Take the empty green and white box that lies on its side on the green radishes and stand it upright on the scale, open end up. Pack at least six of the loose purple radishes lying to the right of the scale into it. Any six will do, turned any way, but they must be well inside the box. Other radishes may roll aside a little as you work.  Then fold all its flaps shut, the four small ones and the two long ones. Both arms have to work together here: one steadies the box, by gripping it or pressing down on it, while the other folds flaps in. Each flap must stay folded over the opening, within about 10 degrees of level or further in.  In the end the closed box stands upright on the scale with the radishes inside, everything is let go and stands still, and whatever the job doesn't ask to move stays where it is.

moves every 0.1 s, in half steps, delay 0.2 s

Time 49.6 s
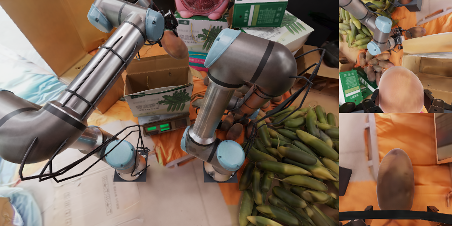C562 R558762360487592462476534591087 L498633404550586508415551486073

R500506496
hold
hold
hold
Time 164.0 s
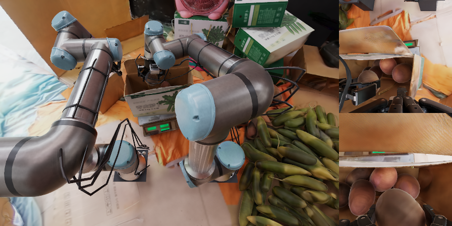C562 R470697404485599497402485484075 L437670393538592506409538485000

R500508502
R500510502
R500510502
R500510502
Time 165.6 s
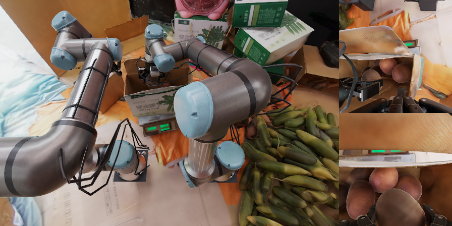C562 R470701404485599497402485484075 L437670393538592506409538485000

R502510502
R502510500
R502510500
R500508502
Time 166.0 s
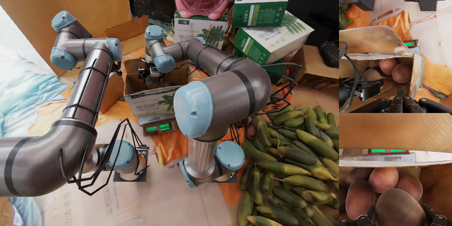C562 R470702404485599497402485484075 L437670393538592506409538485000

R500508502
R500508502
R500508502
R500510502
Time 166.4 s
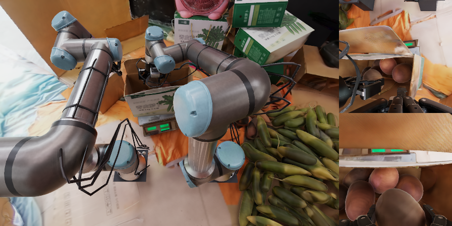C562 R470703403485599497402485484075 L437670393538592506409538485000

R502510502
R502510502
R502510502
R500508502
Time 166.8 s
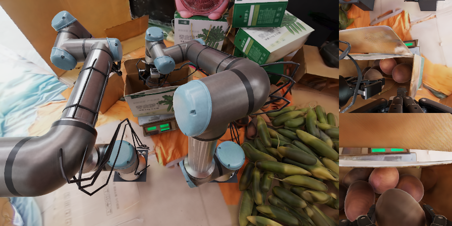C562 R470704404485599497402485484075 L437670393538592506409538485000

R500508502
R500508502
R502510502
R502510500
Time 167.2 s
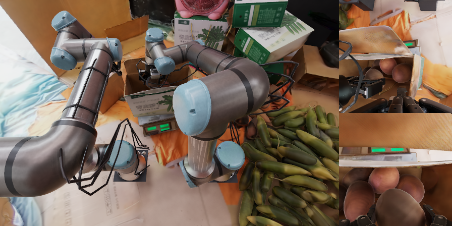C562 R470705404485599497402485484075 L437670393538592506409538485000

R502510500
R500510502
R500508502
R500508502
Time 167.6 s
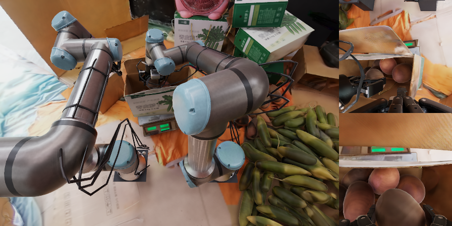C562 R470706403485599497402485484075 L437670393538592506409538485000

R500508502
R500508502
R502510502
R502510502
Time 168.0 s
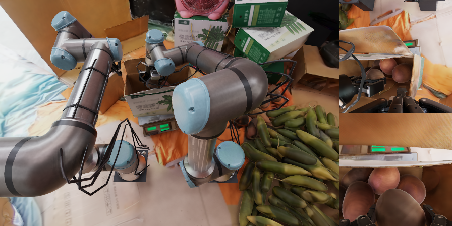C562 R470707404485599497402485484075 L437670393538592506409538485000

R502510502
R500510502
R500508502
R500508502
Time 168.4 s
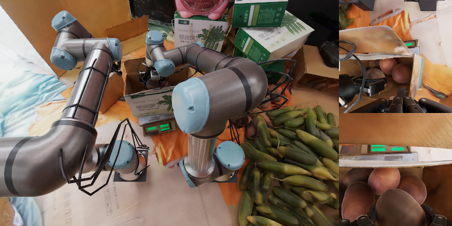C562 R470708403485599497402485484075 L437670393538592506409538485000

R500508502
R502508500
R502510500
R502510500
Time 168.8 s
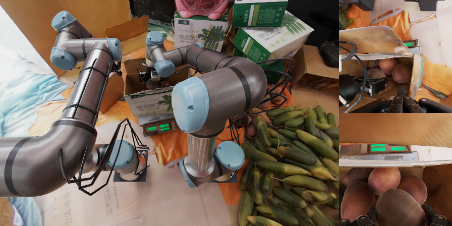C562 R470709404485599497402485484075 L437670393538592506409538485000

R500510502
R500510502
R500508502
R500508502
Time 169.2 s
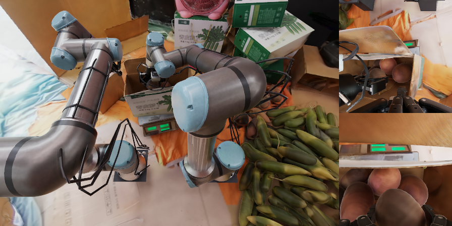C562 R470710403485599497402485484075 L437670393538592506409538485000

R500508502
R502508502
R502510502
R502510502
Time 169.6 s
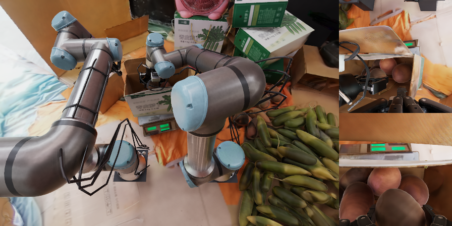C562 R470711404485599497402485484075 L437670393538592506409538485000

R500510502
R500510502
R500508502
R500508502
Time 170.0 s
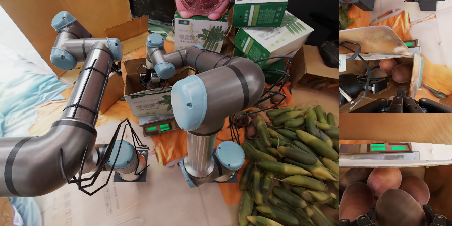C562 R470712403485599497402485484075 L437670393538592506409538485000

R502508500
R502508500
R502510500
R500510502
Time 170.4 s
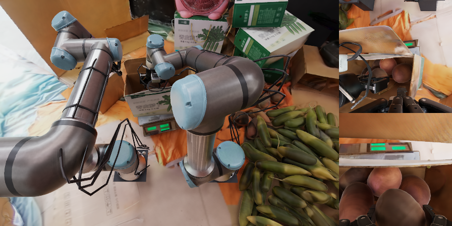C562 R470713404485599497402485484075 L437670393538592506409538485000

R500510502
R500510502
R500508502
R500508502
